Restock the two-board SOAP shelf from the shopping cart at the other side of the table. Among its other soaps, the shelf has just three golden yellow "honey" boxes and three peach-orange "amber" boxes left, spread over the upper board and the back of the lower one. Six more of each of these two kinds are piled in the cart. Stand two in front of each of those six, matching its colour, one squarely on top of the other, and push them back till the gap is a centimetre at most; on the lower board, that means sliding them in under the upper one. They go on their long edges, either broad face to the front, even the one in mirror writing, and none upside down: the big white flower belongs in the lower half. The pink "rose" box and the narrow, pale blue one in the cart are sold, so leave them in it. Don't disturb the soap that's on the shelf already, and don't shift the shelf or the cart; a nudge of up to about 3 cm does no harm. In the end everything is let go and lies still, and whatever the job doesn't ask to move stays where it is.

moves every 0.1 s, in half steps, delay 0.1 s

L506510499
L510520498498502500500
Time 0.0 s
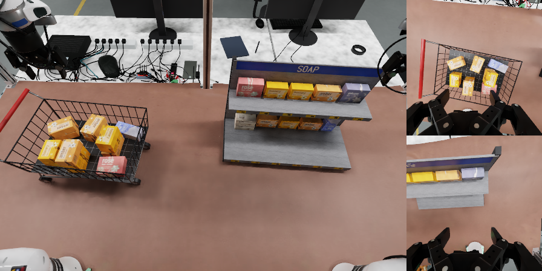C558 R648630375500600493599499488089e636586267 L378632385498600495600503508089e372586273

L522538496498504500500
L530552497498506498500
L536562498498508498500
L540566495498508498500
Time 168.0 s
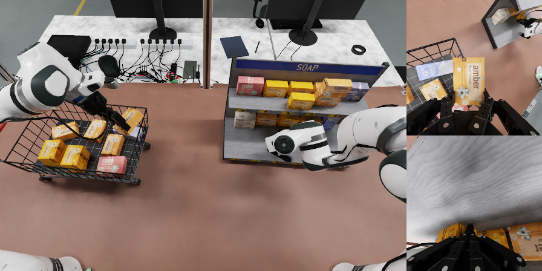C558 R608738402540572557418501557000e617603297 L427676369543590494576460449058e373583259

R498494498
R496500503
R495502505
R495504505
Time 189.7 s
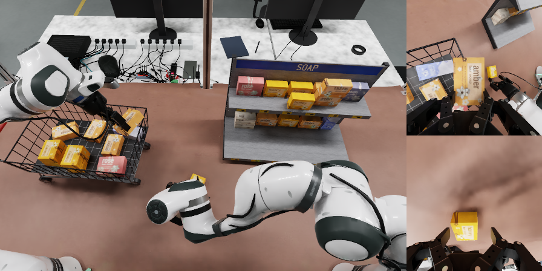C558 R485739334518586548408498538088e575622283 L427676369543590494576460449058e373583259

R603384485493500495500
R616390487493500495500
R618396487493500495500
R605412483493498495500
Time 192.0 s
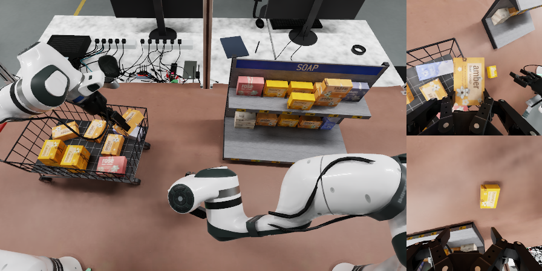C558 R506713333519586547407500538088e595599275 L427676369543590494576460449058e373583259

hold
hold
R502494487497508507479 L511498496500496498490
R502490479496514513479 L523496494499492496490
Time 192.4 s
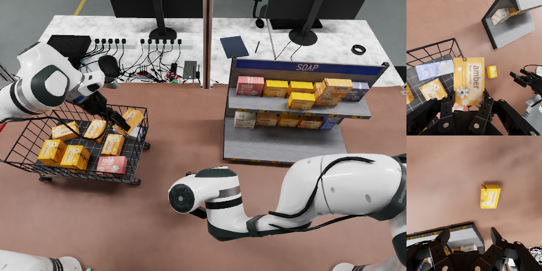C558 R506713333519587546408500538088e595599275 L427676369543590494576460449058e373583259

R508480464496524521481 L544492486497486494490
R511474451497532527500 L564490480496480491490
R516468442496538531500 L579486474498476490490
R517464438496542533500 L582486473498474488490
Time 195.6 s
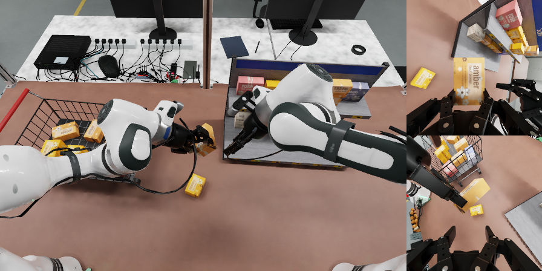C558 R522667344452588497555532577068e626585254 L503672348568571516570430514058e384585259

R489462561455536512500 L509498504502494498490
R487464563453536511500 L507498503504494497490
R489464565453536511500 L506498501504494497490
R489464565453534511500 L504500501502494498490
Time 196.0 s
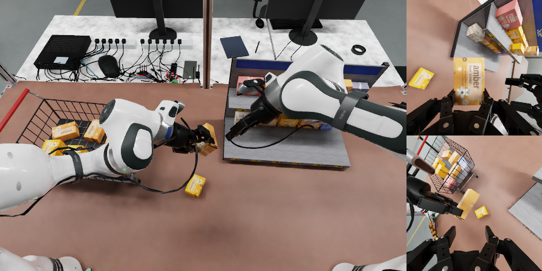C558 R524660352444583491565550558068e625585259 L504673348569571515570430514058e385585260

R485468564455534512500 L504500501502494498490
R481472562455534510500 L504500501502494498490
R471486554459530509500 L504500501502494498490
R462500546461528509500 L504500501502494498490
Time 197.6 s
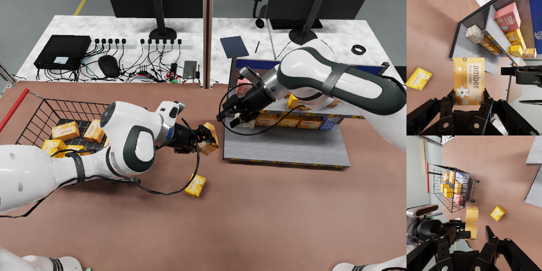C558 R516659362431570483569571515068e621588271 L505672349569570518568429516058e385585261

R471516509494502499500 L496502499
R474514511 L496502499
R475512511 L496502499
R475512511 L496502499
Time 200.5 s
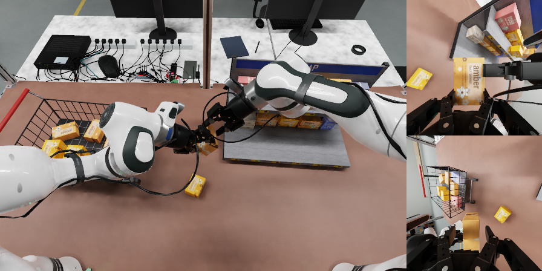C558 R504670362430569482570571505068e615592278 L505672349569570518568429516058e385585260

R488518490
R493512493500502500460
R497508492500502500460
R501502494500500500460
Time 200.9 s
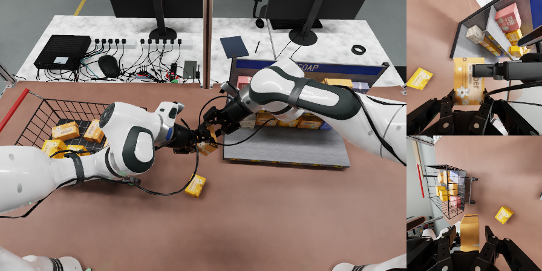C558 R502673361430569482570571505058e613593279 L504672349569570518568429516058e385585260

R505500495500500500460
R505498493500500500465
R505498493500500500466
R505498493500500500466
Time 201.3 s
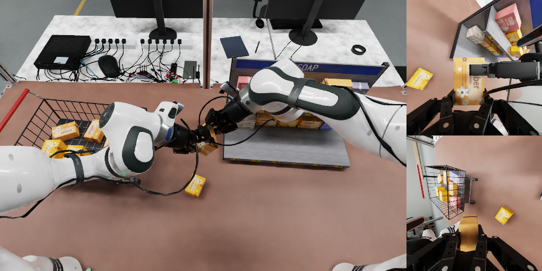C558 R502673361430569482570571504034e613593279 L504672349569570518568429516058e385585260

R505498493
R505498493 L502500498500502500532
R505498493 L500498498500502500532
R505498493 L500498498500502500532
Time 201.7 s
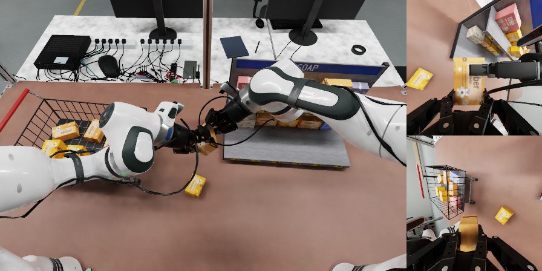C558 R502673361430569482570571504034e613593279 L504672349569570518568429516063e385585260

R505496495 L500498498500502500521
R503494495 L500500498500502500508
R504494497
R512502500 L487490494
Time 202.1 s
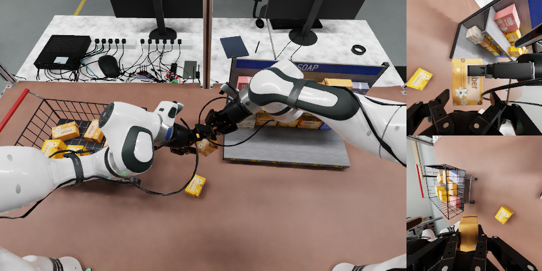C558 R502674361431570481570571504034e613593279 L504672349569570519568429515089e384585259

R523510502 L474478491
R541520505506496499490 L461468489
R558528506510492498490 L453466486501502504500
R572528505515486495490 L453484486499504508500
R580526502517482493490 L457506487499506514500
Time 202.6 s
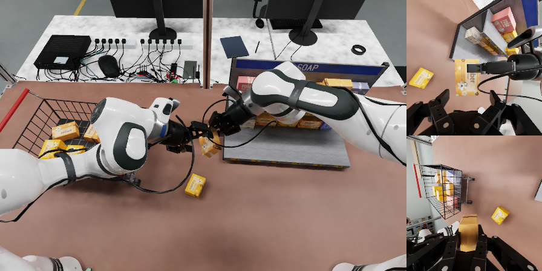C558 R506678362431570481571571506034e614593279 L501667348570570518568428514089e382584255

R587522498521478490490 L468540494498510521500
R592520493522476486490 L478564500497512527500
R596520489522474486490 L487582504497514529500
R595520487520474484490 L497592509496516531500
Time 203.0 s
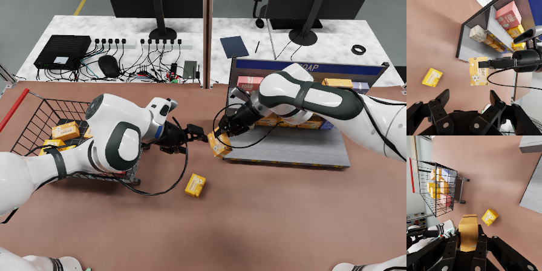C558 R515683363435574483572568517034e616592279 L496670346564576514575435509089e381584253

R597522486520472484490 L506600511496516531500
R598524488520472484490 L515600514495516529500
R598524490521472484490 L522596518493518528500
R598524490521474484490 L524592520493518528500
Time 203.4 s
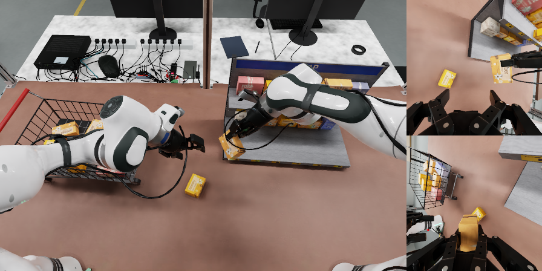C558 R526687364440579483573562531034e618591277 L493683345551586510586449501089e383584259

R596522489520474484490 L526590522491518526500
R596522491520474486490 L526588520491518526500
R596522493522474486490 L526588520491520526500
R596522493521474484490 L526590520491520526500
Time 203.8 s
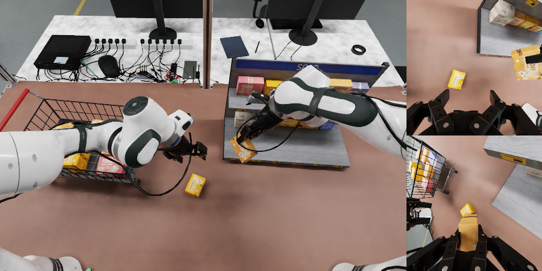C558 R538691363446583484571555544034e621590275 L492695345537593504593463492089e387587269

R597524495521474484490 L528590519490520524500
R597522495521472484490 L528592517488520524500
R595522495520472484490 L528594517488520524500
R597522497520472484490 L528596517488520524500
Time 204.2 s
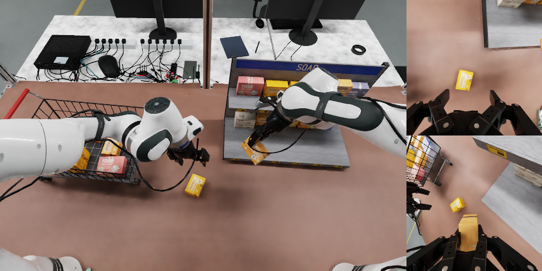C558 R549696364452587486569547556034e623589273 L491706346524597497595476482089e392591280

R595522497518472485490 L528596517488520524500
R595522497517472483490 L528598517488518524500
R595522497517472483490 L528596517491518526500
R595522497517472483490 L528596519491518526500
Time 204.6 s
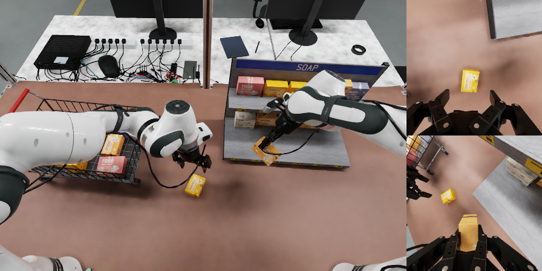C558 R560701364459590487564539566034e624588272 L491718346510599489595488472089e398598290

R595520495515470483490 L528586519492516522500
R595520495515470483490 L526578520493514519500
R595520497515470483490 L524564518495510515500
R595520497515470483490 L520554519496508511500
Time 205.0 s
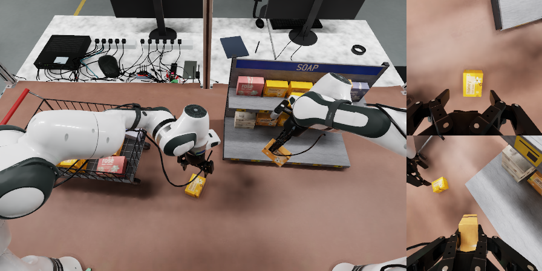C558 R571705364466593488557530576034e626588271 L492728346498599485593497464089e405606297

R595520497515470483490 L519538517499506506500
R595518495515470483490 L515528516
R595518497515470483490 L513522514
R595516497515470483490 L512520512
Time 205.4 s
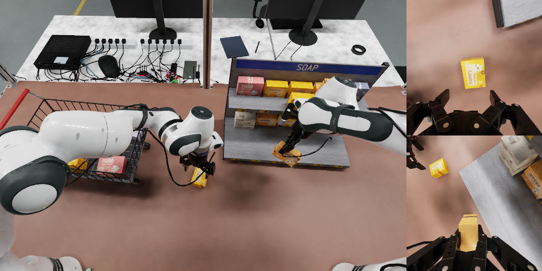C558 R583710365473596490549522584034e627588271 L493731347494598484593499462089e407609300

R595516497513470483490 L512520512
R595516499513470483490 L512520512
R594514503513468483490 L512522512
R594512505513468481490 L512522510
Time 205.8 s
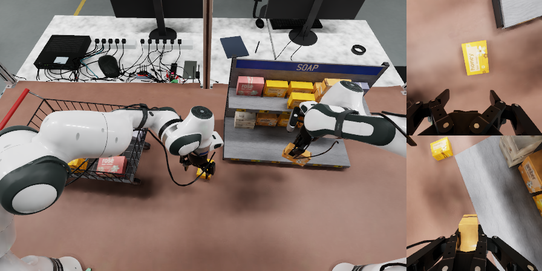C558 R594714366480598493540515591034e628587271 L493731347494599484593499462089e408609300

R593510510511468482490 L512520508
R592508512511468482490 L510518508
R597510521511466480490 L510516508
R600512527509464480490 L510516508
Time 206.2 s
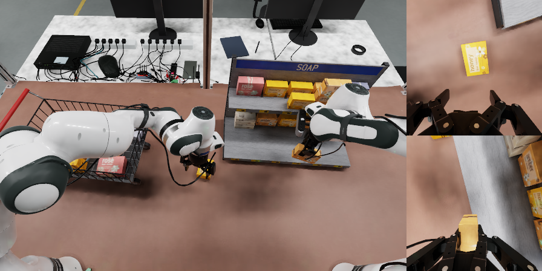C558 R606717368487599496528507596034e629587271 L493732347494599484592499462089e408610300

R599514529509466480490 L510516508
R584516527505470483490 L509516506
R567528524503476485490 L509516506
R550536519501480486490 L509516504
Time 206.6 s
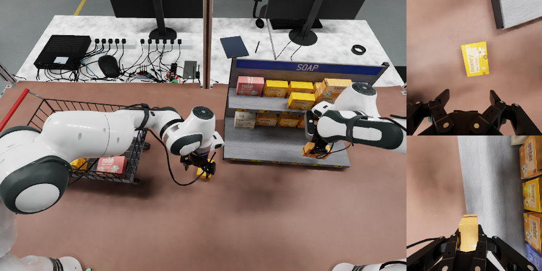C558 R617718371494600499516502599034e631588272 L493732347494599484592500461089e408610300

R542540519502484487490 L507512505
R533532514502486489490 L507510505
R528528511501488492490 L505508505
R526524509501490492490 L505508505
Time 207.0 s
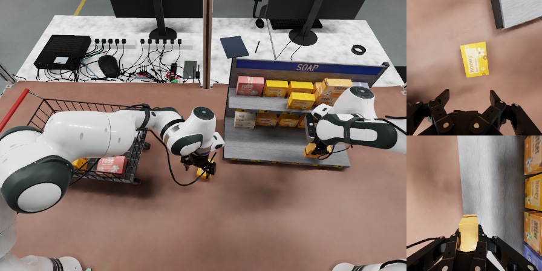C558 R620723372496600500512501599034e630589275 L494733348494599484592500461089e408611301

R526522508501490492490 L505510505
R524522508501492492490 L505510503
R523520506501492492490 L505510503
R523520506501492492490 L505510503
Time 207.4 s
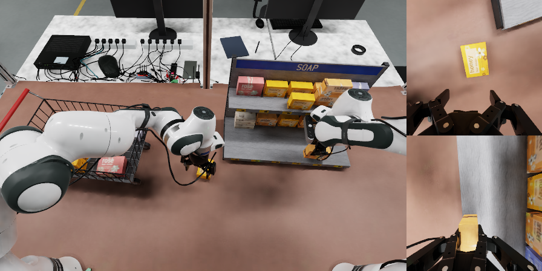C558 R621725372497600500511501599034e630589277 L494733348494599484592500461089e408611301

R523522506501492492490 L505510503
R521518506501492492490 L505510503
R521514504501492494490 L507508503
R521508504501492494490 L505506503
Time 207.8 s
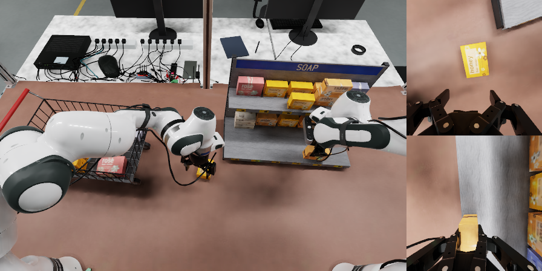C558 R621728372497600500511501599034e629590279 L494733348493599484592500461089e409611301

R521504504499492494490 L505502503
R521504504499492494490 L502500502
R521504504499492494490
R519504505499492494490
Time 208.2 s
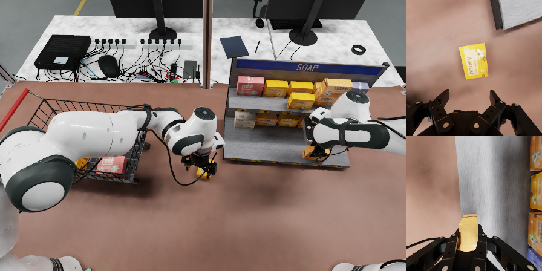C558 R621728372497600500511500599034e629590279 L494734348493598484592500461089e409612301

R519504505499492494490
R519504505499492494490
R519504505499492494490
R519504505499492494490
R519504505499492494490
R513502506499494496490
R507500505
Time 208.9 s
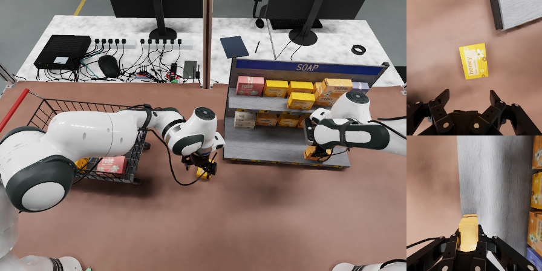C558 R623729372499600500509500600034e630590279 L495734348493598484592500461089e409612301

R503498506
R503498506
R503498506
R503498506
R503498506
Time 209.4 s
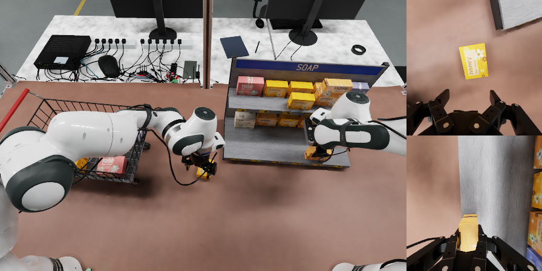C558 R623729372499600500508501600034e630590279 L495734348493598484592500461089e409612301

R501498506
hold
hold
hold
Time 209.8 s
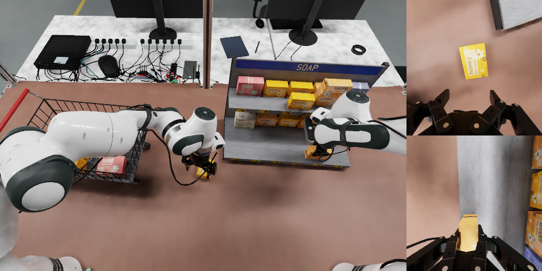C558 R623728373499600500507500600034e630590279 L495734348493598484592500461089e409612301

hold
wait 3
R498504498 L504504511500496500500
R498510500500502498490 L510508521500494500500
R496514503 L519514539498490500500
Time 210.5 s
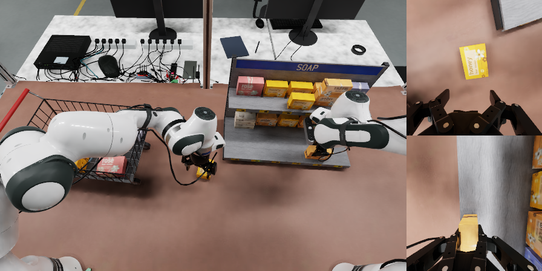C558 R624729373500600499507501600034e629591280 L495734349493599484592500462089e410613302

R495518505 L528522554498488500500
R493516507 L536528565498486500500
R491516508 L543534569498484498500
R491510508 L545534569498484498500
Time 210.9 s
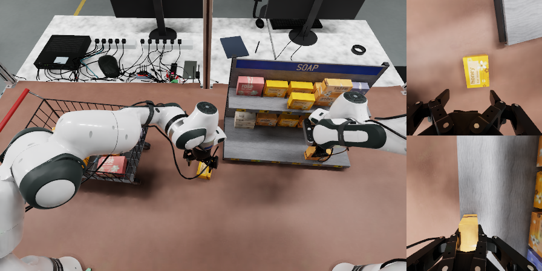C558 R624731373500600498507502600034e629591281 L497735356493599484595501468089e412617304

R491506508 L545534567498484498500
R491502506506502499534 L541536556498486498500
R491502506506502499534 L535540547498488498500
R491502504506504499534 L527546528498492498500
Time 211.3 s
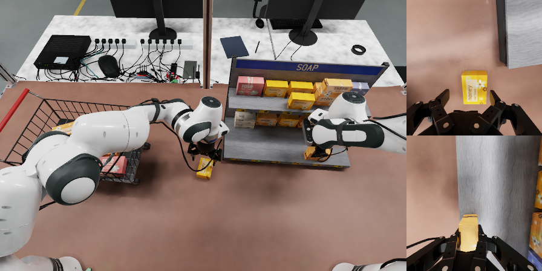C558 R624732374501600498507502600038e629592282 L501740365494598484597501475089e416627308

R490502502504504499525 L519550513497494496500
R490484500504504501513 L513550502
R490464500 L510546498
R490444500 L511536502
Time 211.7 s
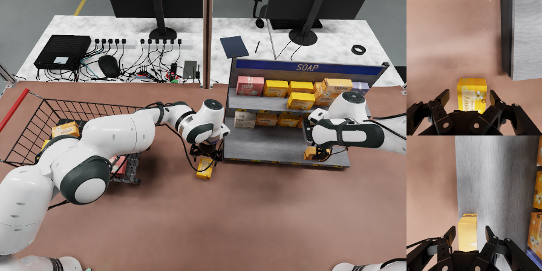C558 R624731374501600499506501600068e629592282 L502747366494598482597502477089e419634310

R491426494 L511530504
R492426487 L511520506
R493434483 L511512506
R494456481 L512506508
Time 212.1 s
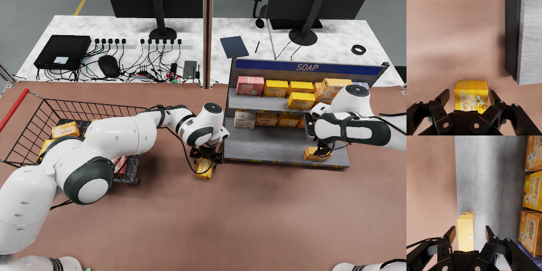C558 R624724376501600500506500600068e630590279 L502751366494598482597502477089e420635311

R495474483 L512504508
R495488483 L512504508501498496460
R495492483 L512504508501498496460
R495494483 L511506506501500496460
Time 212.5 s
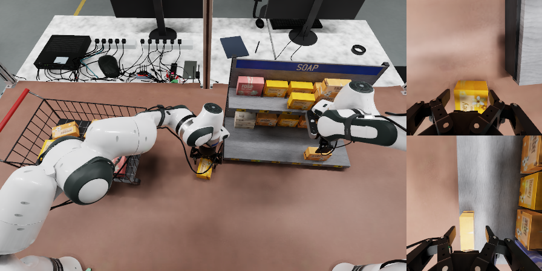C558 R623720376500600500506500600068e630589276 L502751366494598482597502477078e420636311

R495494483 L509506506501500496460
R495494483 L505510505501500496460
R495494483 L505510505501498496460
R495494483 L505510505501498496460
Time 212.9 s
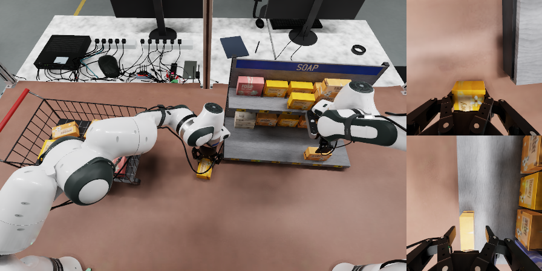C558 R623720376500600500506500600068e630589276 L503750366494598482597502477058e420636311

R495494483 L505510505
R495492485 L505510505
R496492489 L505510505
R497494494 L505510505
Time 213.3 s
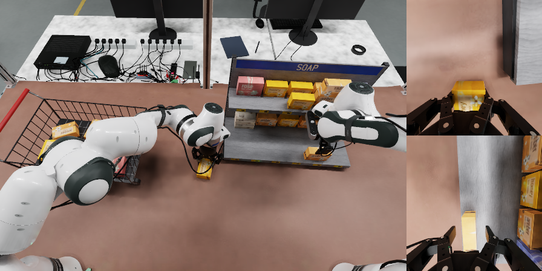C558 R623720374501600500508500600068e630589275 L503750366494598482597502477058e420636311

R498496498 L505510505
L503510504
L502510502
L502510502
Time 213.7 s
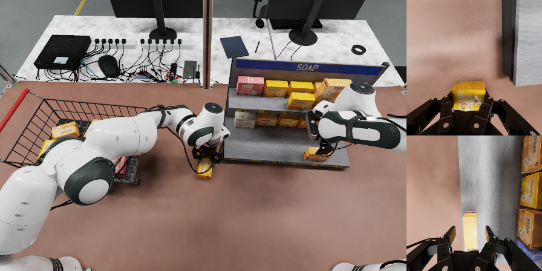C558 R623719374500600500508500600068e631588274 L504750366495598483597502478058e420636311

L502488502
L502466502
L496438499
L489408494
L486392490
